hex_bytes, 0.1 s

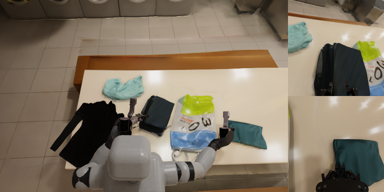R 693 1301 479, 56 71 42, 83 -49 -27, 10. L 7 1178 539, 50 65 57, 87 -38 -32, 36. Camera 1351, 0 86 51, 100 0 0

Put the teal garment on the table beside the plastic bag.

7EB7FF81F800800800FFF80780380F80B7FE8067DE
